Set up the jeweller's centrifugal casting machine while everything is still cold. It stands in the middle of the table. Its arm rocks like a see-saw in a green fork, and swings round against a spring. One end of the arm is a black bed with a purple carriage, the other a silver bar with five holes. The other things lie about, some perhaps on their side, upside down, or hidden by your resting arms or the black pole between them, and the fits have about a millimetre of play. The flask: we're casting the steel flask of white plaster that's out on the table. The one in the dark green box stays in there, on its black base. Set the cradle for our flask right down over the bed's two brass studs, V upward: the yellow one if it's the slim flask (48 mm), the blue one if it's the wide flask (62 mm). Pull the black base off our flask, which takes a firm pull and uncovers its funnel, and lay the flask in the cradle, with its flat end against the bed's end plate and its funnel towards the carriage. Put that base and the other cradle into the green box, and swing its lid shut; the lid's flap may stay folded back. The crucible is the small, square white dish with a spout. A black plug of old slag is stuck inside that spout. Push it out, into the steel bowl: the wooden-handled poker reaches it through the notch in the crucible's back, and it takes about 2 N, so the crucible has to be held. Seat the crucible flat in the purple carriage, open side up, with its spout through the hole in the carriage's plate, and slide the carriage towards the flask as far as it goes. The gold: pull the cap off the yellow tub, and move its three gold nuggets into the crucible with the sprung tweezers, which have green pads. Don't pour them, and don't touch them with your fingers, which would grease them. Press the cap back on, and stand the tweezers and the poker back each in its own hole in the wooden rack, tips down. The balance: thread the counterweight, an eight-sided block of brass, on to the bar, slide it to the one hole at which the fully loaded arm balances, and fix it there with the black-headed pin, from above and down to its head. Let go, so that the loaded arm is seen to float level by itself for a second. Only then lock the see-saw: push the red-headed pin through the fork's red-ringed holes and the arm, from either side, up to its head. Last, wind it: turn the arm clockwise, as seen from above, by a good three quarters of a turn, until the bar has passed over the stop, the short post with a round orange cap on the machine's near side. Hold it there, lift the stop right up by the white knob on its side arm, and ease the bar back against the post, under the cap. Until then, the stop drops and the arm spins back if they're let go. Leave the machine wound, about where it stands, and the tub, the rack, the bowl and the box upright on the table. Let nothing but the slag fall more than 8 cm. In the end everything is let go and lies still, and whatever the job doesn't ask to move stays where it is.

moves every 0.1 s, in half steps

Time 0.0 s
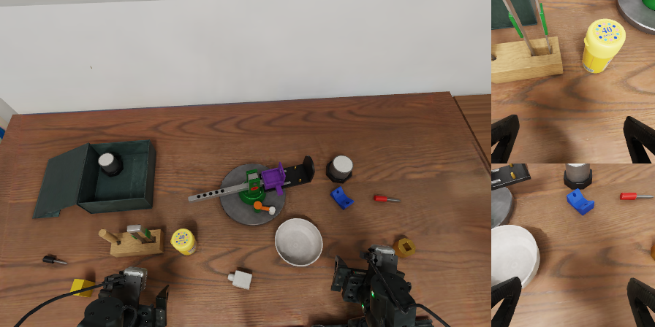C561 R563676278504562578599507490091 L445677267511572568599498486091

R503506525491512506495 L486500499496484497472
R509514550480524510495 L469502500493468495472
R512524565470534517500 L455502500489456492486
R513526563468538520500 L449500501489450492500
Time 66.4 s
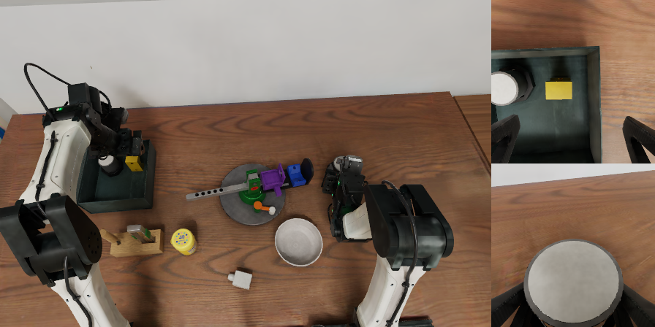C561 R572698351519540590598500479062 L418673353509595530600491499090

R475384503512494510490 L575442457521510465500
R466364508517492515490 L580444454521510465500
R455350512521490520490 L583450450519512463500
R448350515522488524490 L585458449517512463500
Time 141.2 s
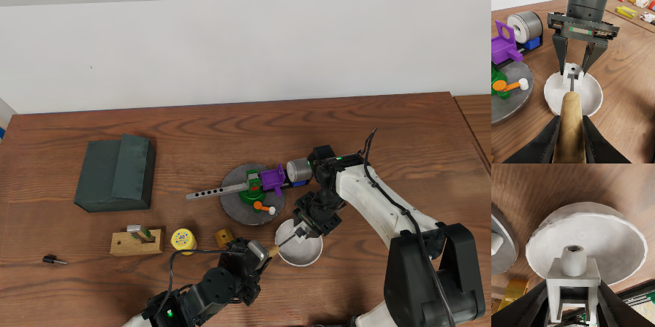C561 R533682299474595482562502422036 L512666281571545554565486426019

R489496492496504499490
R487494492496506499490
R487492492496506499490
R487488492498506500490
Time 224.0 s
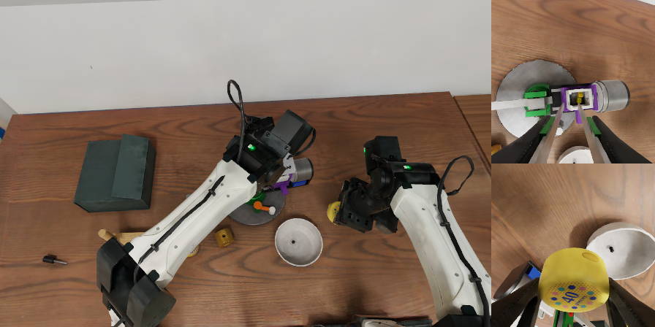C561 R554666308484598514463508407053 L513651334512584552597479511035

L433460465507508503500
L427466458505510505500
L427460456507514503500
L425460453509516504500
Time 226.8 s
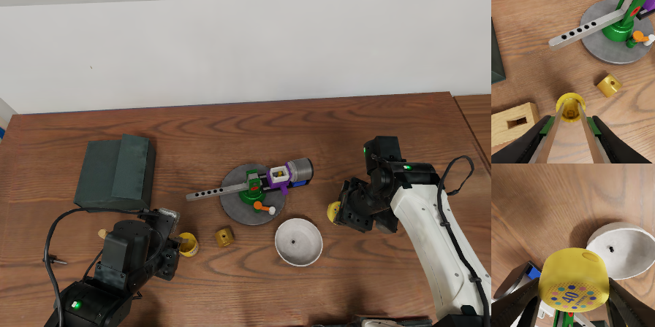C561 R554666308484598514463508407053 L460662290523578558594499465035

L500516500
L500510500
hold
hold
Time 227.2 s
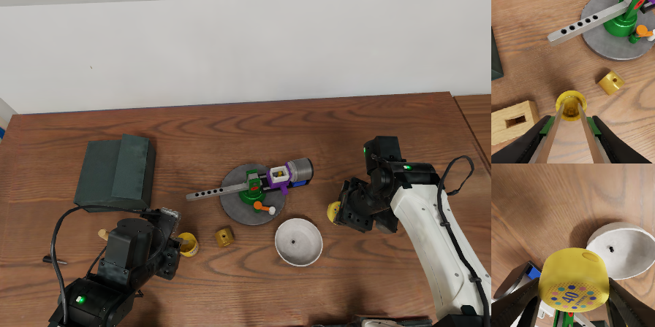C561 R554666308484598514463508407053 L459664290522580556594499465035

hold
L501518494498502502500
L500534488491502502500
L501542492485500503500
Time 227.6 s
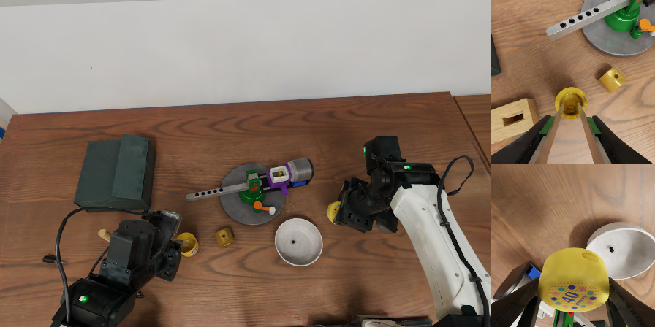C561 R554666308484598514463508407053 L459667289522581554594498465034

L504544501483500505500
L505540507485500505500
L505534507487500504500
L503526505491500502500
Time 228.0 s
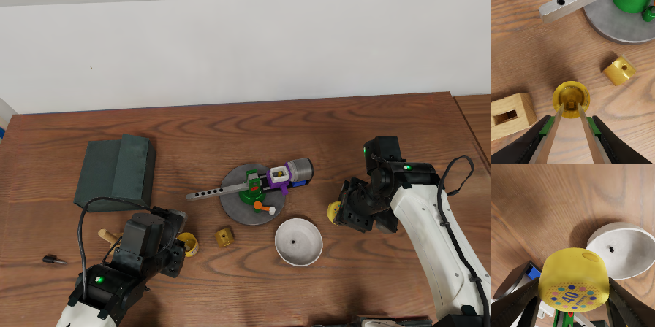C561 R554666308484598514463508407053 L460674290519587546594498465034

L504516503
L504514503496500501500
L504516503496500501500
L504518503494500501500
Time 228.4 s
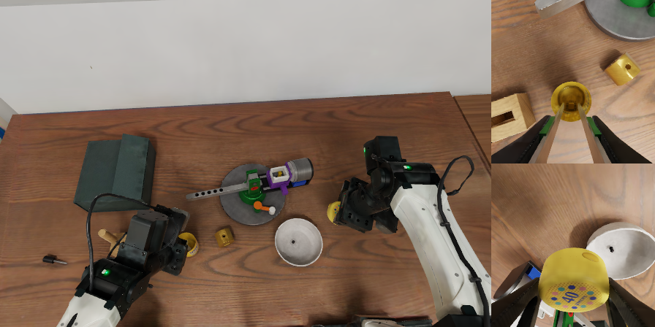C561 R554666308484598514463508407053 L460676291518588544594498465034

L502518502494500501500
L502518500494500501500
L504512501
L502506498
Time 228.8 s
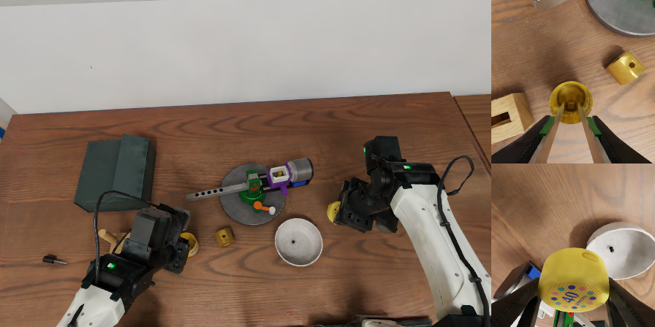C561 R554666308484598514463508407053 L460678291518589541594498465034

L502504498
hold
L502502498
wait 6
L502506502498500502500
L502512502
L499516504495500503500
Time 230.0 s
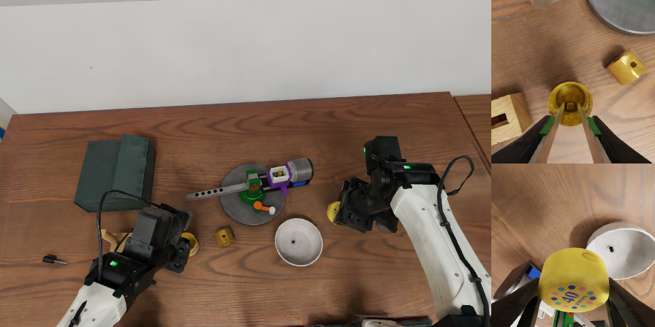C561 R554666308484598514463508407053 L460680291518590540594497465034

L499516504493500503500
L499514504493500503500
L499510504
L501504506
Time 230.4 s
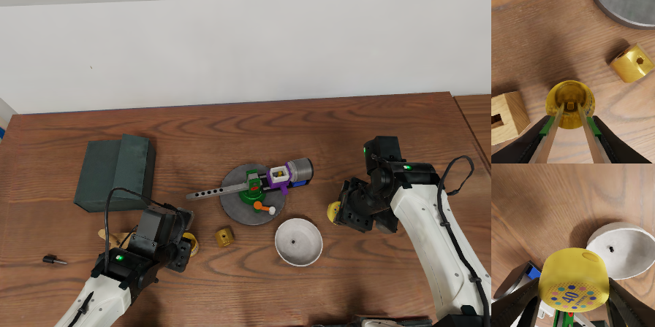C561 R554666308484598514463508407053 L460683292516591537594497465034

L501506504498500502500
L500506500
hold
L500498502500500500494
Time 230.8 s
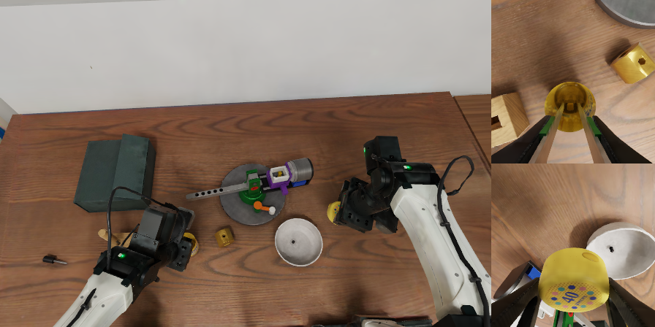C561 R554666308484598514463508407053 L460684292516592536594497465034

L500498502500500500494
L500498502500500500495
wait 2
L502496502
L502496502502500500490
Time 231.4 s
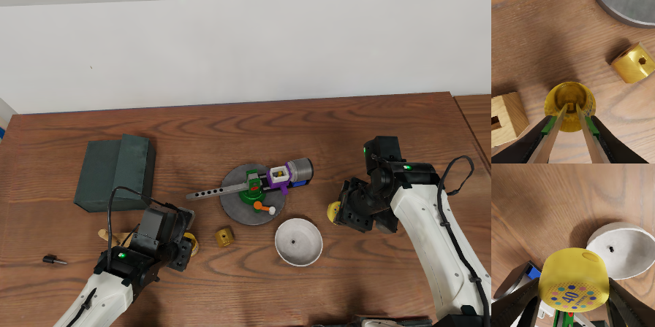C561 R554666308484598514463508407053 L460684292516592536594497465032

L500496502
L500496502502498500494
L500496502502498500495
L500496502502498500494
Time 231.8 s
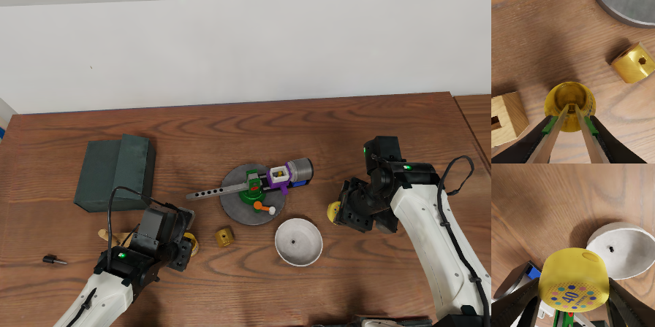C561 R554666308484598514463508407053 L460684292516592536594497465031

L500496502502500500504
L500496502
L500496502
L500496502
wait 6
L500482502507498497500
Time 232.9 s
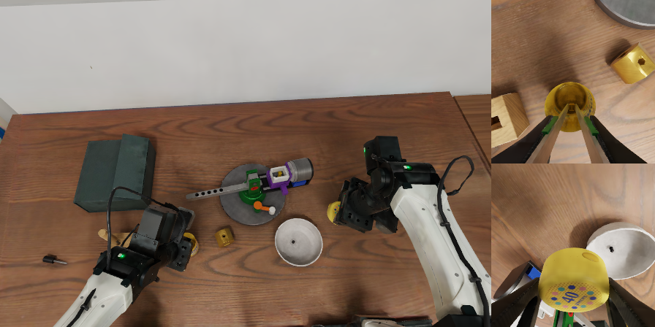C561 R554666308484598514463508407053 L460683292516592537594497465031

L497464504513498494500
L498452502518498493500
L496450499520498493500
L494452497520498493500
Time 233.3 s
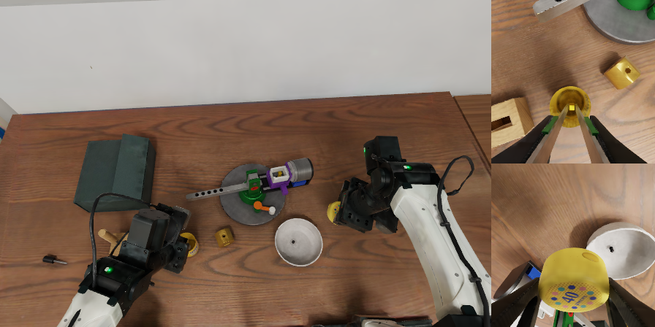C561 R554666308484598514463508407053 L460675292520586546594498465031

L495452495520498493500
L495452495517498495500
L493452495515498495500
L498442502513498494500
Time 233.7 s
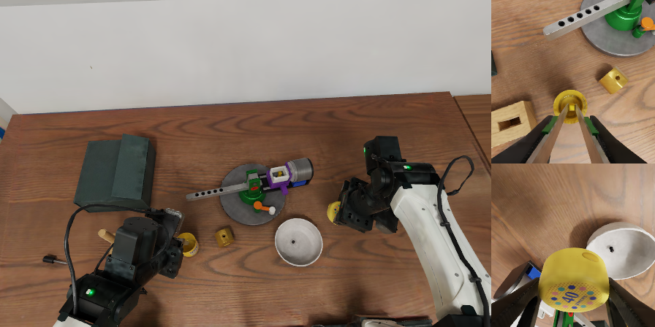C561 R554666308484598514463508407053 L460669291522581554594498465031

L504426511513498494500
L518408534508490491500
L529400552502482490500
L538402570496476489500
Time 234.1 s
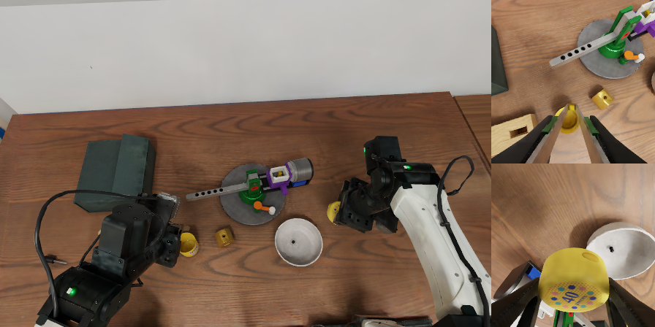C561 R554666308484598514463508407053 L463651296524577560595496468031

L539416574492472488500
L537440574494470491500
L539450574498472491500
L533468565495474495500
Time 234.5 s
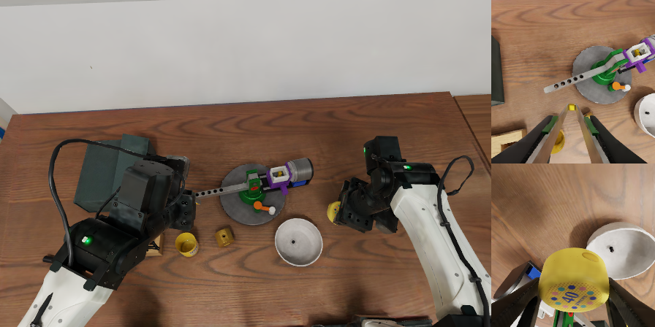C561 R554666308484598514463508407053 L469641307521577560597490478031

L532482567494474497500
L537488572496474497500
L539492572496476497500
L544496569494476497500
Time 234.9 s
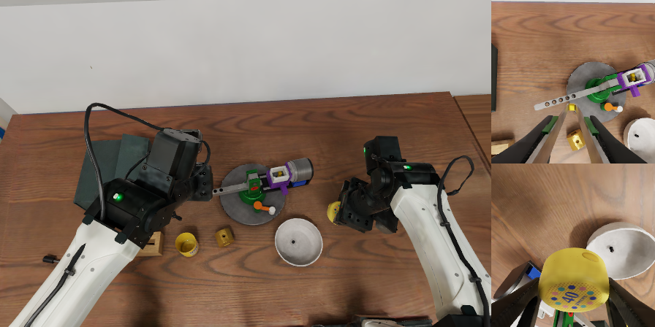C561 R554666308484598514463508407053 L476637320516579560599488490031

L551498566494476497500
L550498560497478495500
L557506551497480495500
L564510547497482495500
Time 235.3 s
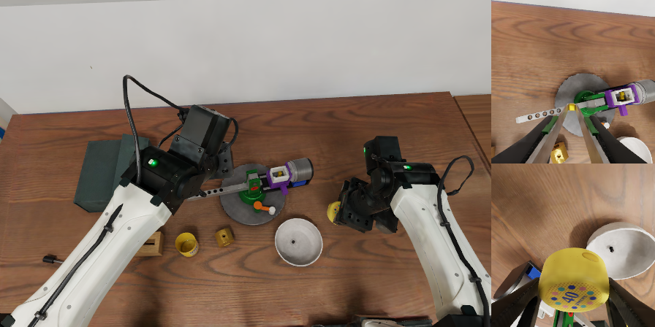C561 R554666308484598514463508407053 L485636329513579559599485499031

L564510540497484495500
L567516531495486495500
L572520526495486493500
L577520523495488493500
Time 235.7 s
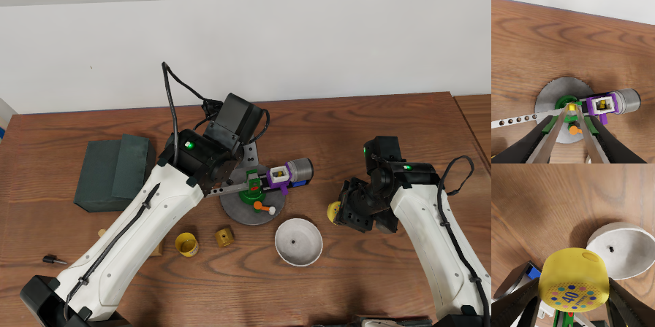C561 R554666308484598514463508407053 L495636333513580559598481503031

L582526519495488493500
L582530517495488493500
L581530515495488493500
L569540513493490497500
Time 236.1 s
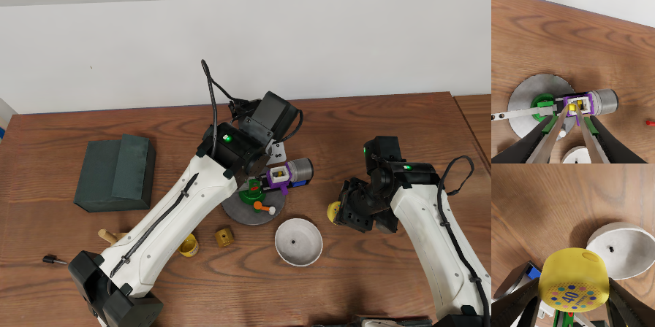C561 R554666308484598514463508407053 L511639336516581557597475507031

L557544513492490499500
L537540511493492503500
L522544510495494505500
L513544508495494507500
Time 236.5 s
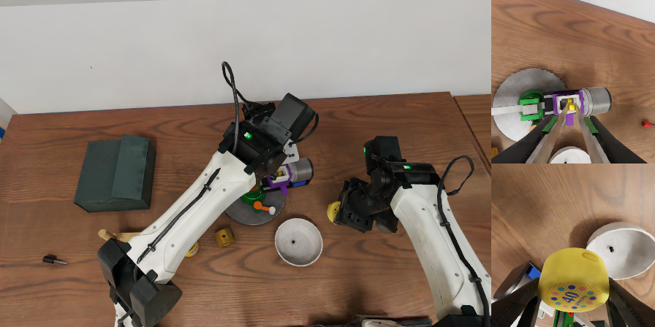C561 R554666308484598514463508407053 L516643337516583554596475510031

L508546510494496509500
L509542508497496507500
L507540505496498509500
L507538505496498509500
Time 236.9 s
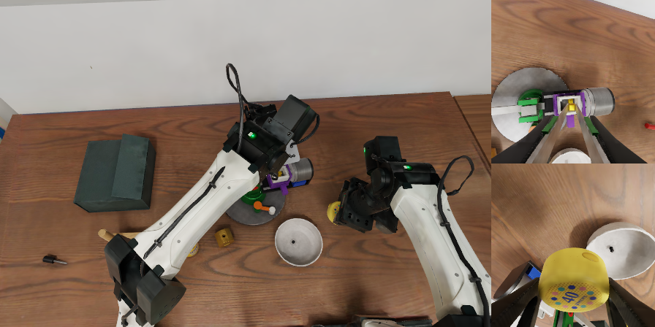C561 R554666308484598514463508407053 L516645338514583553596476512031

L507544505496498509500
L509546506494498509500
L507544503496498509500
L507542503496498509500
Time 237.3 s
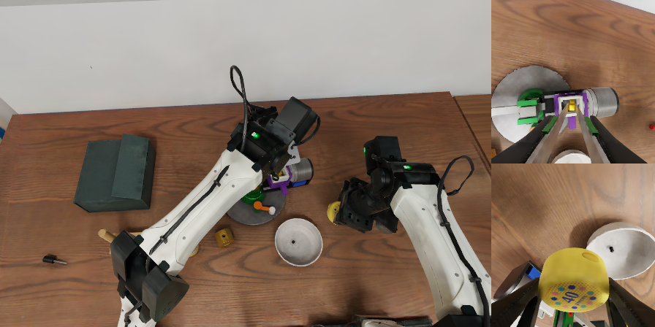C561 R554666308484598514463508407053 L517648338513584552597478512031

L506536503497498507500
L506534503497500507500
L506532503497498507500
L506532503497500507500
L506530503497498507500
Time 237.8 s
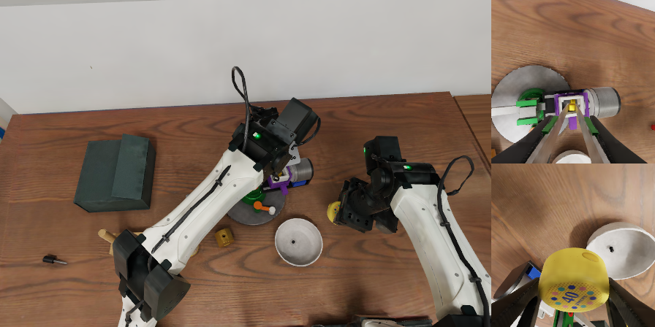C561 R554666308484598514463508407053 L517649338512585551597479512031

L506528503499500506500
L504522501
L502512500
L498512498
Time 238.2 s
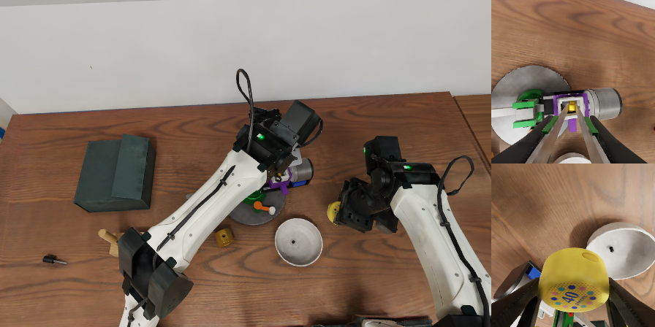C561 R554666308484598514463508407053 L518651339511585552597480512031

L496512497
L498512498
L500510498
hold
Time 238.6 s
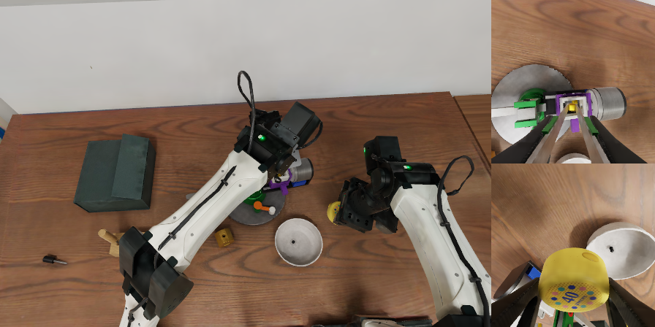C561 R554666308484598514463508407053 L517652338510585551597481513031

hold
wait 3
L500506500498500502500
L502512502
L502516502
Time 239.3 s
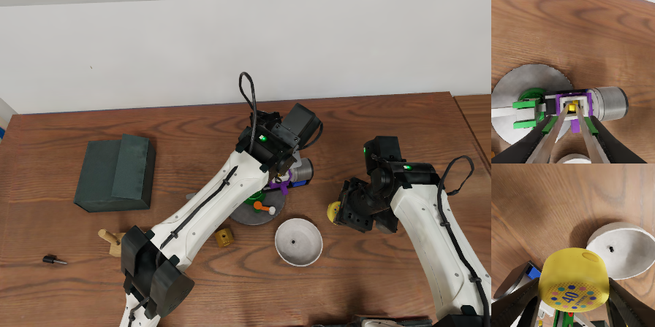C561 R554666308484598514463508407053 L518654338510586551597482513031

L504516503498500502500
L502514502
L501514504498498502500
L501514504
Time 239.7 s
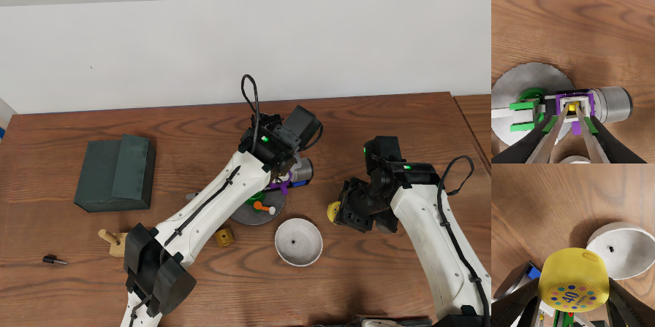C561 R554666308484598514463508407053 L518657339509586550598483513031

L501514504498498502500
L501510504
L499508506498498502500
L499502506
